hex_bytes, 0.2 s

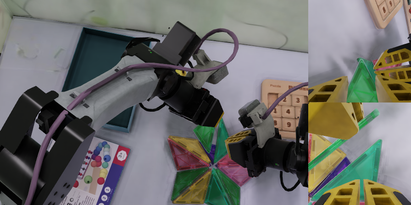R 160 781 205, -68 63 37, 68 37 63, 4. L 114 755 254, 66 72 -21, 55 -65 -52, 30. Camera 817, 0 94 35, 100 0 0

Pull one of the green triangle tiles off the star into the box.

7FE7FB7FE800800800F447FB7F27D3800800800DDA
